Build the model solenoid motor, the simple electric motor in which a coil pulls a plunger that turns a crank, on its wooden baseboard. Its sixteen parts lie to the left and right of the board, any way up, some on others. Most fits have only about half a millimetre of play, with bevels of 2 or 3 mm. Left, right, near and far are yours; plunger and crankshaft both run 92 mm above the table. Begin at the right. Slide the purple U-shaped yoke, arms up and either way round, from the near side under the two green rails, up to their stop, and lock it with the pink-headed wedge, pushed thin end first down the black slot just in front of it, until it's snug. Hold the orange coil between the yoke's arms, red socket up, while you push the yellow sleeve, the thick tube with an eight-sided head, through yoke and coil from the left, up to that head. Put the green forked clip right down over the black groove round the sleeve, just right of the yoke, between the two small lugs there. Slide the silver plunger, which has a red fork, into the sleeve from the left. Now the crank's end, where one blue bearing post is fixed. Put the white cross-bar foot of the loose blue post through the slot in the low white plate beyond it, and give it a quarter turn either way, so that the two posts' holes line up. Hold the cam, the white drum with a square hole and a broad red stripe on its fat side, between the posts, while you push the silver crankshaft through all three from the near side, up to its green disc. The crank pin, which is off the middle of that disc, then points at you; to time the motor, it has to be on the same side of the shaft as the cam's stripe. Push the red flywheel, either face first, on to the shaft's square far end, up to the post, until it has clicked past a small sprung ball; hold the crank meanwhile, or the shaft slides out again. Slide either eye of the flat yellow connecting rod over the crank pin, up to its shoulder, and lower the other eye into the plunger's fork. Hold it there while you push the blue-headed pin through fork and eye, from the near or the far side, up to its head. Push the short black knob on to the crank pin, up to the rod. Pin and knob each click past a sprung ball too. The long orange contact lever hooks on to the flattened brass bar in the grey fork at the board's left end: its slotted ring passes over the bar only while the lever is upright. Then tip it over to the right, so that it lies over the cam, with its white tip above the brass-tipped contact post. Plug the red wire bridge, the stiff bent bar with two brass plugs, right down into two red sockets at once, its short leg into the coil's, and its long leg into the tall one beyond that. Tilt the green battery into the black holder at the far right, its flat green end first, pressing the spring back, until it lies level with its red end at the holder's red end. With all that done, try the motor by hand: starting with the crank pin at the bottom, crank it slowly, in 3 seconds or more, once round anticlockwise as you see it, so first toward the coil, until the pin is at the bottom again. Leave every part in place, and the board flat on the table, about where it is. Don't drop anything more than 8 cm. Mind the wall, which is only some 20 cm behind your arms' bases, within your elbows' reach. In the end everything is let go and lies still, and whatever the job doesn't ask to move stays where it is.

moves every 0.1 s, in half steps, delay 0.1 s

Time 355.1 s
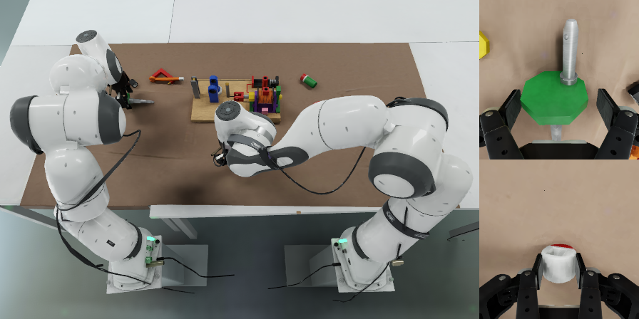C565 R490757366500600500591499541040e580630318 L379758438505600501490500599082e406636337

L503504505
L502504503
L500494504
L497484504
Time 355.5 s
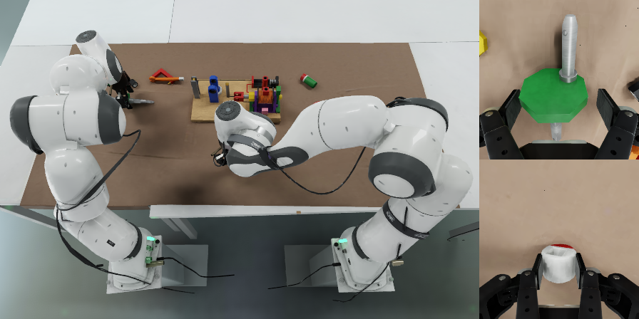C565 R490757366500600500591499541040e580630318 L379758438506600501490499600082e406636337

L494462501
L493440499
L488416495499498503500
L487400489496498505500
L488374486494498506500
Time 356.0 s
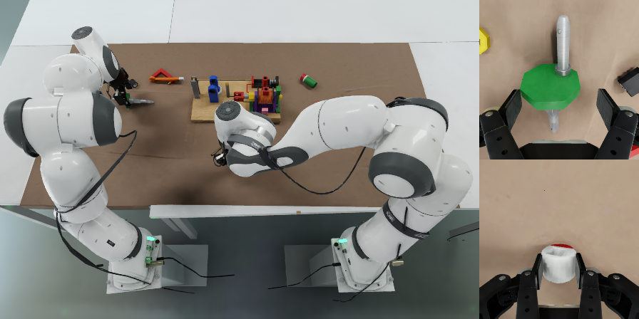C565 R490757366500600500591499541040e580630318 L379752439507600503491497600082e404634334

L490354487494496506500
L494386490496496505500
L494426490497496506500
L492468490495496507500
